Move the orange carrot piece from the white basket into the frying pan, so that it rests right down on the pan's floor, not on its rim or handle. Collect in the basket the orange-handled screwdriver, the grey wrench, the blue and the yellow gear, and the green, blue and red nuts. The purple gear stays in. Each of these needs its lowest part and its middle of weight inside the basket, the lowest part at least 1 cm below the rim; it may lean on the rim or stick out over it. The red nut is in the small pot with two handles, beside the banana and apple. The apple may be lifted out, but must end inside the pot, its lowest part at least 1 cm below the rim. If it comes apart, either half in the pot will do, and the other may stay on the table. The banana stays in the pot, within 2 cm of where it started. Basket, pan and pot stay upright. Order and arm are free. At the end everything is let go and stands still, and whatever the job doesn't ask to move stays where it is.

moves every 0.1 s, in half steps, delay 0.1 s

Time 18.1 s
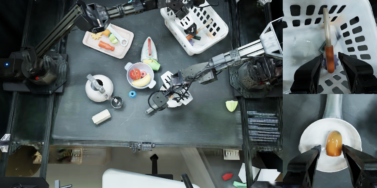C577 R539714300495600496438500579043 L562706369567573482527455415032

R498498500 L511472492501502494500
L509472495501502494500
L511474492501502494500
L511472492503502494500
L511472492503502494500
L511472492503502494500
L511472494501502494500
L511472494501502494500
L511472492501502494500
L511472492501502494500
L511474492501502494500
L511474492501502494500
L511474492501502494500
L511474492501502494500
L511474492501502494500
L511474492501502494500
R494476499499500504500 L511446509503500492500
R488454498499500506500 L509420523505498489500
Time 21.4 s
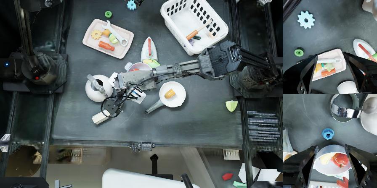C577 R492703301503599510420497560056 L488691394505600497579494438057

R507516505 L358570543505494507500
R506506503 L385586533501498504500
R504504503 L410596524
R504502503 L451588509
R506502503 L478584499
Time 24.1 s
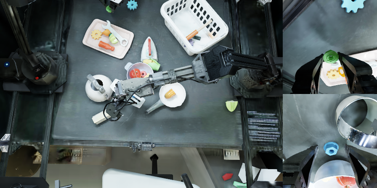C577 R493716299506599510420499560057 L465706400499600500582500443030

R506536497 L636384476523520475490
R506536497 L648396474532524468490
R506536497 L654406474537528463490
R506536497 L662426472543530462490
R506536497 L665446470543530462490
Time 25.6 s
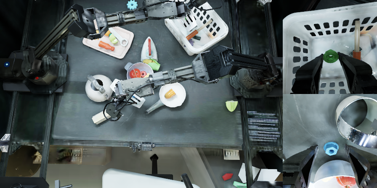C577 R493716299506599510420499560057 L558702386550576542555510417030

R506536497 L527546505
R506536497 L519530506
R506536497 L513506504
R506536497 L510492503
R506536497 L508480503501500496515
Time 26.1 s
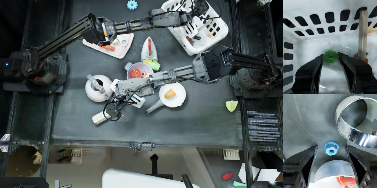C577 R493716299506599510420499560057 L562714386550576542554510417030

R506536497 L508482503501500496515
R506536497 L506482503501500496512
R506536497 L506484501
R506536497 L504484501
R506536497 L504484501
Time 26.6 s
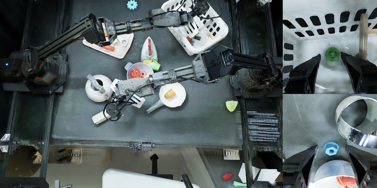C577 R493716299506599510420499560057 L562713386551575542555509417044

R506536497 L504484503
R506536497 L504482503
R506536497 L504482503
R506536497 L504484501
R506536497 L504484503
R506536497 L504484503
R506536497 L504484503
R506536497 L504484503
R506536497 L504484503
R506536497 L504484501
R506536497 L504484501
R506536497 L502486502
R506536497 L504486501
R506536497 L502486502
R506536497 L502486502
R506536497 L502488502
R506536497 L502490502
R506536497 L502488502
R506536497 L502488502
R506536497 L500488502
R506536497 L500488502
R506536497 L500490500
R506536497 L502490502
R506536497 L500490502
R506536497 L500488502
R506536497 L500492500
R497516496500500502492 L495472493
R489498493499500506492 L490452485
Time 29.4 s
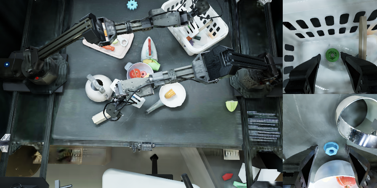C577 R493716299506599510420499560056 L562713386551575542554510417044

R491500495499500504460 L481418478500504500500
R496504497500500502460 L474392471501508504500
R495486495500498502474 L452384472497512510500
R495470493500498502486 L432384477496516515500
R495442495500500502486 L404392478493520521500
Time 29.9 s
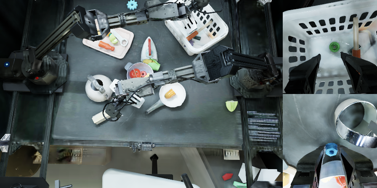C577 R492715299505599510420498560025 L555699384548578539550512414044

R497420496501500504486 L385398481491524525500
R512400515501500504490 L361418490490526528500
R527382533501500504490 L350434494488530530500
R552378560 L342454493486532530520
R574382585 L335472490484534530520
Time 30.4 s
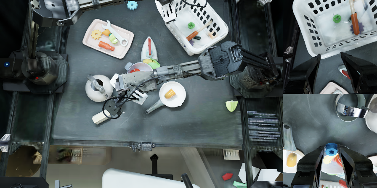C577 R496701301506599510419499559025 L528682381537589525527516405048

R587394609499506504490 L333490488482534529511
R594412615499506504490 L333500488479534527500
R598434616495510509490 L335514486481532523500
R600450616492514513490 L334522484480528519500
R599468622488518518490 L338534481484522514500
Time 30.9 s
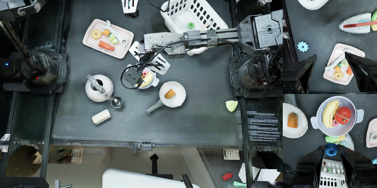C577 R515682325504600508422498563025 L492680380522597507497508400063

R599480626486522518490 L340546479485518512500
R598496628484524518490 L346558478491510507500
R596508629484526516490 L349570476494502503500
R589528625484524516490 L367582473
R587544624484524514490 L383590473
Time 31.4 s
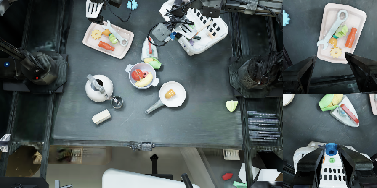C577 R537679354492600497433496574025 L458690378517599501487503401063

R578572613485520510490 L420598474494498503500
R570596604487516506490 L448600477494498503500
R550616576490510501490 L479582479494502503500
R538626556492506499490 L493566481494502503500
R520616528 L498542482494502503500
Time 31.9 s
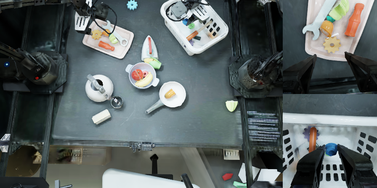C577 R553696378484598491442498581025 L445706376518598502487504401063

R510602511 L496530482493502505500
R502578498 L496522482493502505500
R499560490498498498490 L496520482493502505500
R501538490 L496518482493502505500
R500524488 L496520482493502505500
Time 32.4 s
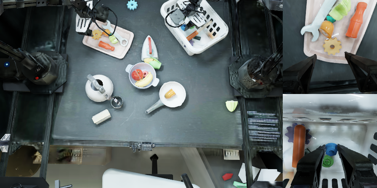C577 R554712381484598490442498582025 L445708376518598502487504401063

R500516488498500498514 L496518482493502505500
R500514488497500496512 L496518484493502505500
R500512488498498498509 L496518484493502505500
R500512488 L496518484493502505500
R501512490 L496518484493502505500
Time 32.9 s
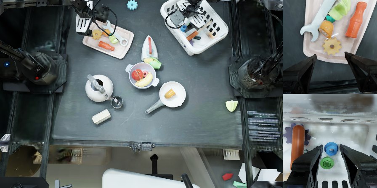C577 R554713381484598491442498582035 L445708376518598502487504401063

R501510490 L496518484494502503500
R501510490 L496518484494502503500
R501510490 L496518484493502505500
R501510490 L496516484493502505500
R501510490 L496516484493502505500
R501510490 L498516486494502503500
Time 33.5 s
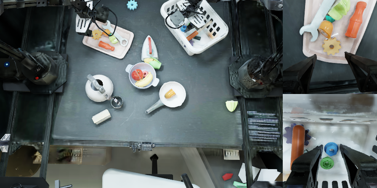C577 R554713381484598491442498581035 L445708376518598502487504401063

R501510490 L498516486494502503500
R499508492 L498516486495502505500
R499504496 L496516484493502505500
L496516484493502505500
L496516486494500503500
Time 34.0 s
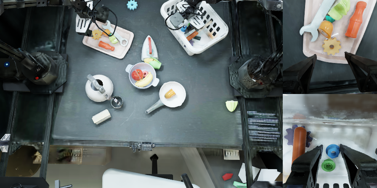C577 R554714380485598490441499581035 L445708376517598502487504401063

L498516486494500503500
L496516486494500503500
L496516484493500505500
L496516484493500505500
L496516484493502505500
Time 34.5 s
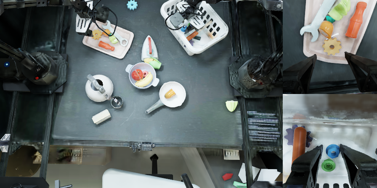C577 R554714380485598490441499581035 L445708376518598502487504401063

L496516486493500505500
L496516486494500503500
L498516486494500503500
L496516486494500503500
L496516484493502505500
L496516484493502505500
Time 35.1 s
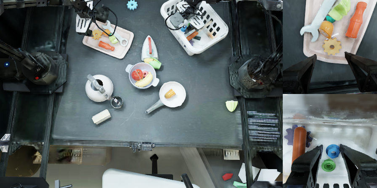C577 R554714380485598490441499581035 L445708376518598502487504401063

L496516484493500505500
L496516486495500505500
L498516486494500503500
L498516486494502503500
L496516484492502503500
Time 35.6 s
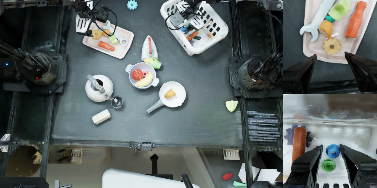C577 R554714380485598490441499581035 L445708376518598502487504401063

L496516484493502505500
L496516484493500505500
L496516486495500505500
L496516486495500505500
L496516486494500503500
